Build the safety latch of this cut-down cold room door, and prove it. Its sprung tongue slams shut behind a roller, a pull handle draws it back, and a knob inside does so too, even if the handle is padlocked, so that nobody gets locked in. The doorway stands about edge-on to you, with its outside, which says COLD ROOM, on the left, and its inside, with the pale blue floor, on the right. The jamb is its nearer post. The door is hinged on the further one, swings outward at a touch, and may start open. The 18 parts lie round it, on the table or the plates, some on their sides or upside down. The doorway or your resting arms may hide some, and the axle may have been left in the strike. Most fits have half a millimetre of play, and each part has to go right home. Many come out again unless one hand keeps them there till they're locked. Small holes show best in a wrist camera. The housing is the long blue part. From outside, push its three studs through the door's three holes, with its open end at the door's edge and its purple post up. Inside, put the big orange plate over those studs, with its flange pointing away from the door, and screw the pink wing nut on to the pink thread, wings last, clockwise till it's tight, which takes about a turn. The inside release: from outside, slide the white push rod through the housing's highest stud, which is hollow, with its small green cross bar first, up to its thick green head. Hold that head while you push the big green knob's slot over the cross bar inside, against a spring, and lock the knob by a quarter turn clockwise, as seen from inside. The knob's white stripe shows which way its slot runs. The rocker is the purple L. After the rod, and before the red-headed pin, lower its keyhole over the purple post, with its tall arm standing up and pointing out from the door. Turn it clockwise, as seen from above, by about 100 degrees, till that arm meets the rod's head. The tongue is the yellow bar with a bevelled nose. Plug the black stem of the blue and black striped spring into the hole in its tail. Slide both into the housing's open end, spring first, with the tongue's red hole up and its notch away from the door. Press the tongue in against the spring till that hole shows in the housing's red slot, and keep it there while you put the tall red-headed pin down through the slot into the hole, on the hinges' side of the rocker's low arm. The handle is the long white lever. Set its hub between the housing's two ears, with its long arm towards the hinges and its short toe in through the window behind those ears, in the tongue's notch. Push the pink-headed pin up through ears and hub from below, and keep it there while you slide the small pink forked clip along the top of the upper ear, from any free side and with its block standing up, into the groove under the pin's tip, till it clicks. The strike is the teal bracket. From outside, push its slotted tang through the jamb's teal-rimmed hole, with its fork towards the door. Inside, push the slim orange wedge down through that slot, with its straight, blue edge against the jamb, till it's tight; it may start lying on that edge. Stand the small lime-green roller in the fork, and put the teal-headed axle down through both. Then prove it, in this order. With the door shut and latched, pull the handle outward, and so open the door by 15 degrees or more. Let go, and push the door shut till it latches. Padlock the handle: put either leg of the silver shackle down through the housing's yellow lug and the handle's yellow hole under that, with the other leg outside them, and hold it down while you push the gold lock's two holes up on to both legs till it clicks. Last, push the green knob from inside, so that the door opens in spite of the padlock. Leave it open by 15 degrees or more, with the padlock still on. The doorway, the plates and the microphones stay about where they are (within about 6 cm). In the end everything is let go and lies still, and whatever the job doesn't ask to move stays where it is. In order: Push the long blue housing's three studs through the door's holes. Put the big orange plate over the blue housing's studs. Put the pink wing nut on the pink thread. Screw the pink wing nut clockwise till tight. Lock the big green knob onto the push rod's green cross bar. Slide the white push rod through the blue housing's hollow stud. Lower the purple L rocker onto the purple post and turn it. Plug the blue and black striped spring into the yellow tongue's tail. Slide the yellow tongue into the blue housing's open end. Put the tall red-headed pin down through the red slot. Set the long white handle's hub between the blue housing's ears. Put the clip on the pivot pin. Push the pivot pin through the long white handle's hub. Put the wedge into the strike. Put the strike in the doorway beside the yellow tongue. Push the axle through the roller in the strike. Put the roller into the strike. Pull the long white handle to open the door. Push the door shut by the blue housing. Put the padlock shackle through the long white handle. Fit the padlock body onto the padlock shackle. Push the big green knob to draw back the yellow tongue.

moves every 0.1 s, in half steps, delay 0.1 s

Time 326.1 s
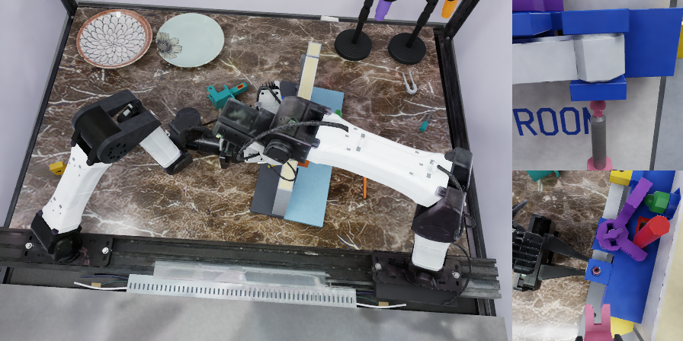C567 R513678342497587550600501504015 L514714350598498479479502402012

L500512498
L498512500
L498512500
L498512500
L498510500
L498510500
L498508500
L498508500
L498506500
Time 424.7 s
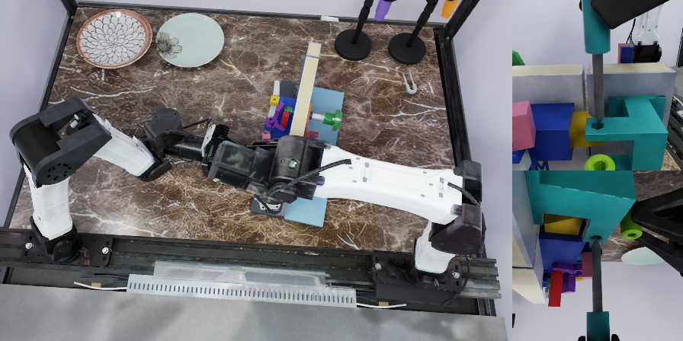C567 R512674337497572569400499496012 L506696337598499478478500402015

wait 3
L506496502500498500490
L512492501500496498490
L516490501
L518490499
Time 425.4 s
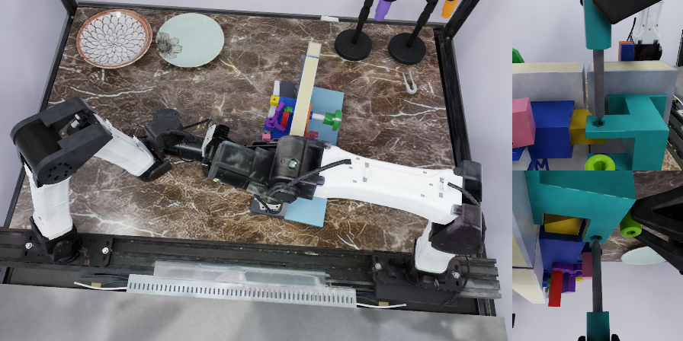C567 R512674337497572569400499496012 L506696337598500478478500402015

L518488499
L514492495
L510496494498502498490
L508496496
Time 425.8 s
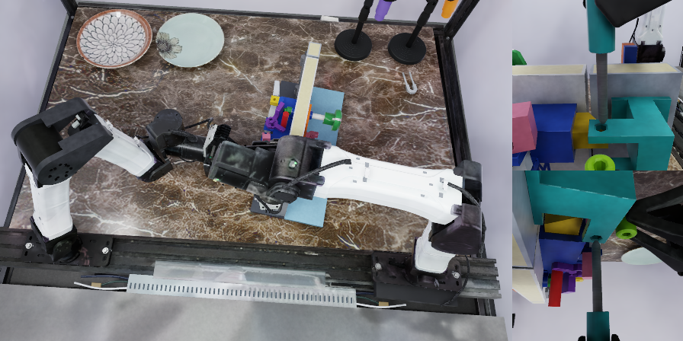C567 R512674337497572569400499496012 L507696337598499479479500402015

L508494496
L508490498
L508486498
L508486498
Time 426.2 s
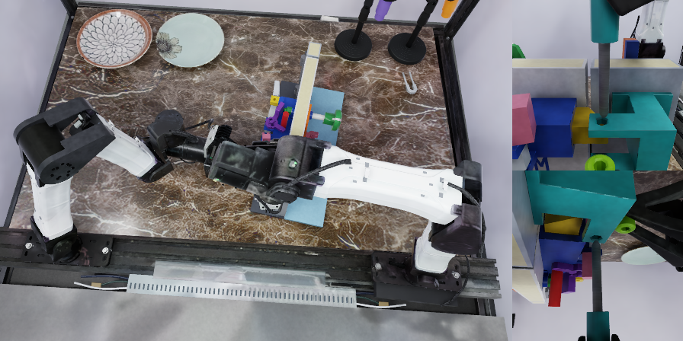C567 R512674337497572569400499496012 L507697337598500479479498402015

L508486498
L506488498
L504492498
hold
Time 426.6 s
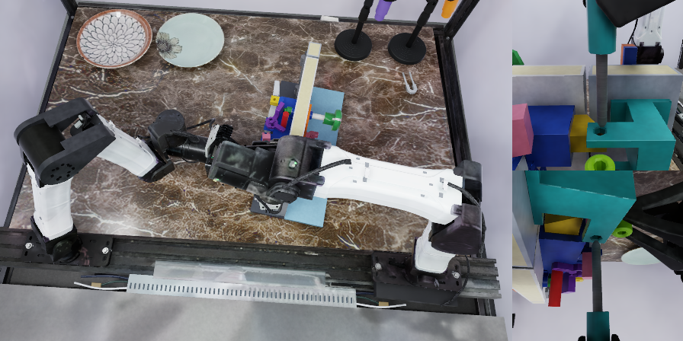C567 R512674337497572569400499496012 L508696337598499478478499402015

hold
hold
hold
hold
L500502500
L500504500498500502490
L500502500
L500500500500500500490
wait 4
L504502500
L506504500500498502490
L508504500
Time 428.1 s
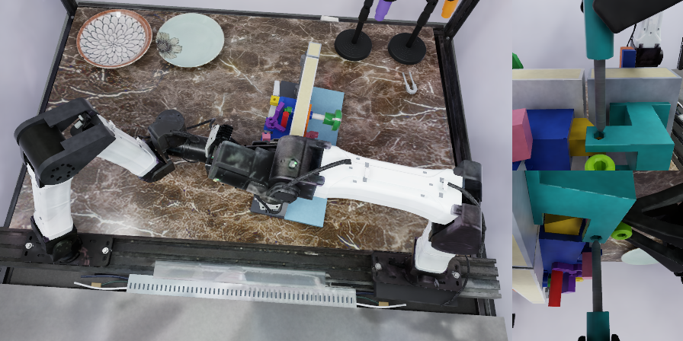C567 R512674337497572569400499496012 L509695337598498478478500402015

L508506500
L508504500
L508502500
L508502500
L508502500
L508502500
L508502500
L508502502
L508502502
L508502500
L508504500
L508502502
L508502500
L508502502
L508502500
L508502500
L502502502500500502490
L496502504
L496502504
L492502506
L488504507
L488504507
L488504505
L490504502
L490504502
L490504502
L490504502
L490504502
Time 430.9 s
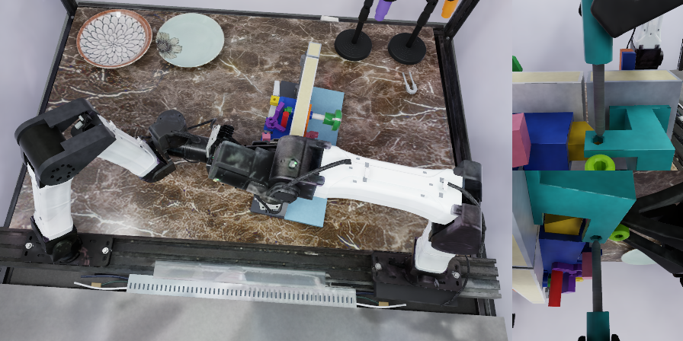C567 R512674337497572569400499496012 L509695336598498478478500402015

L490502502
L492500502
L492496500
L494496496
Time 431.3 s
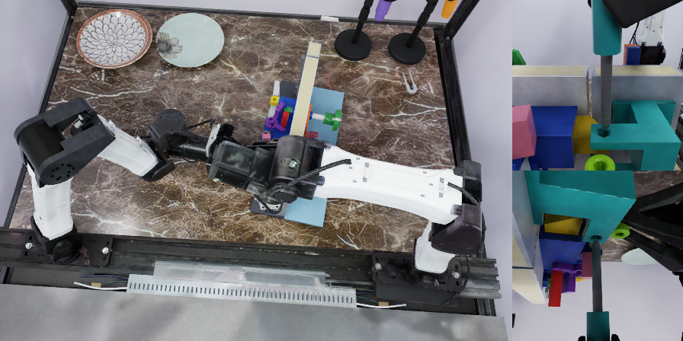C567 R512674337497572569400499496012 L509696337598499479479499402015

L496496494
L498498496
hold
hold
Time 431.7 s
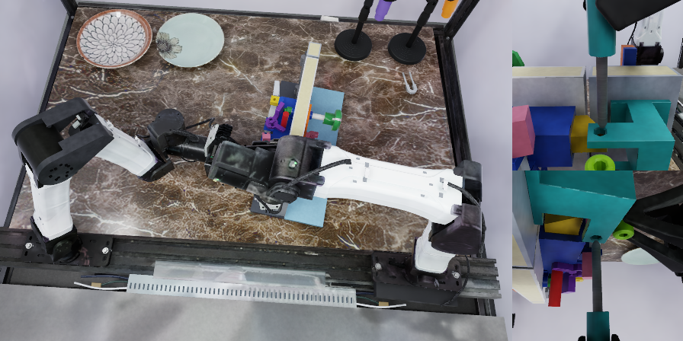C567 R512674337497572569400499496012 L508695337598499478478499402015

hold
L504502500
L508504500500498502490
L506502500
L506500498500500500490
L506500498
L506500498
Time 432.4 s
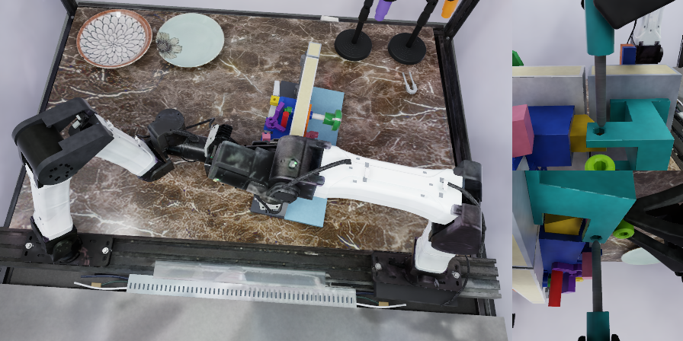C567 R512674337497572569400499496012 L508696337598499478478500402015

L506498498
L506498498
L506500498
L504500500
L504500500
L504498502
L504498502
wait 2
L506500500
L512502499498498500490
L514502499
L514504499
L510506502
L510506500498500500490
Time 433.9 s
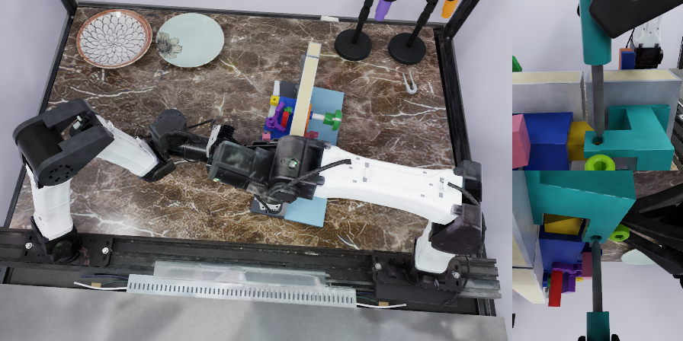C567 R512674337497572569400499496012 L509695336598499478478500402015

L510506500
L510506500
L510506500
L510506500
L510506500
L510506500
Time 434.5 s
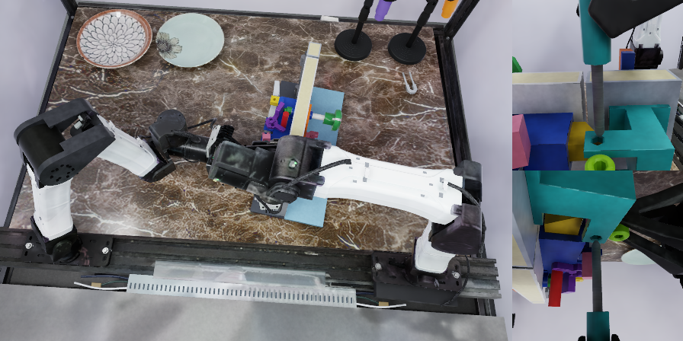C567 R512674337497572569400499496012 L509695336598498478478501402015

L510504500
L510506500
L510506500
L510506500
L510504500
L510506500
L510506500
L504504502
L498504504
L494504506
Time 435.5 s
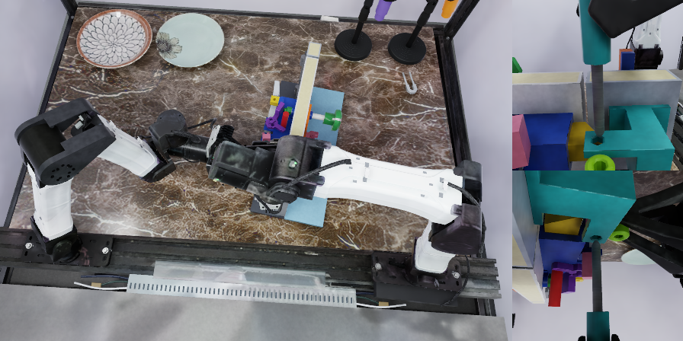C567 R512674337497572569400499496012 L509695336598498478478501402015

L488504507
L482506509
L484506507
L486506505
L486506505
L486506505
L486506505
L486506505
L486506505
L488506503
L492504496
L496500494
